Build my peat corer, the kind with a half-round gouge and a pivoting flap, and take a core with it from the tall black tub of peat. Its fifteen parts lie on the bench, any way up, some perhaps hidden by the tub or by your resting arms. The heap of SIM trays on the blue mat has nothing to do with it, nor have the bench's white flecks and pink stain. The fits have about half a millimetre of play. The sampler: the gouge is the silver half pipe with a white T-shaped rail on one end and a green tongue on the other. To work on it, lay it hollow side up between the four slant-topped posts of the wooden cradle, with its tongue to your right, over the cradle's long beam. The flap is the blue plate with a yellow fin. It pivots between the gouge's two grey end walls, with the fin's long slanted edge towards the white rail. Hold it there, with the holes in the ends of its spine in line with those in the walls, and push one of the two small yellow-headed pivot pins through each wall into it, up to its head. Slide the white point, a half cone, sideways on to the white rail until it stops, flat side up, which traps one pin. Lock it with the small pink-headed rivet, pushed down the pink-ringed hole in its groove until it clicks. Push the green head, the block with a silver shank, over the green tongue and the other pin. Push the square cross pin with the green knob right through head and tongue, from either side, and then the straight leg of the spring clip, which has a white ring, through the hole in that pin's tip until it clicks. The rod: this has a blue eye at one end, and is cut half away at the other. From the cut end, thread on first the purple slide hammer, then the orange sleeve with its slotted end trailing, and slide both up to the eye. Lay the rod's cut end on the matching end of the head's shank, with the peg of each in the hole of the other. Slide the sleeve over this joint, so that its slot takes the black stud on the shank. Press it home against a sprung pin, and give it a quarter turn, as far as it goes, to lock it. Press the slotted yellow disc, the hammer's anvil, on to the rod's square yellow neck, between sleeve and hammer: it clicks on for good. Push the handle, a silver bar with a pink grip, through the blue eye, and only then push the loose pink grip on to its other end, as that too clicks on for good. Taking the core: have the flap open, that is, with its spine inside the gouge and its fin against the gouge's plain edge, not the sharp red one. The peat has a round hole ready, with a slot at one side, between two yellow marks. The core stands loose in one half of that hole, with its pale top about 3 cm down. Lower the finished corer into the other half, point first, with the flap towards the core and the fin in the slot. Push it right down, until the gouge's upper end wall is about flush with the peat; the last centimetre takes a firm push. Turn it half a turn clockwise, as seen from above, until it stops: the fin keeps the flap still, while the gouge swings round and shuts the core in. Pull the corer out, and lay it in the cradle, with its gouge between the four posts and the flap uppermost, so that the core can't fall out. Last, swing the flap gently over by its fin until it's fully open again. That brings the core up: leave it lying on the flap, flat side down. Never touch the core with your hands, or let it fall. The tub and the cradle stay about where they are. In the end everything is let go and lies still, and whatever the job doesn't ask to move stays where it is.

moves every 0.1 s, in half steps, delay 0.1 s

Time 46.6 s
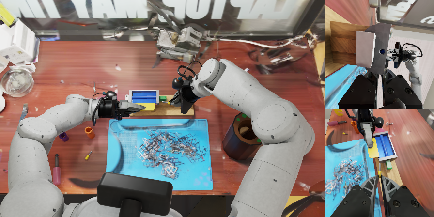C565 R511756379447584505518506598008e569655314 L489758375600500502500401513004e415699322

R504518536507478495493e445532523
R502514528507480495493e452528518
R499510520505484495493e463524512
R500506512503490495493e477516506
R499502506e490506504
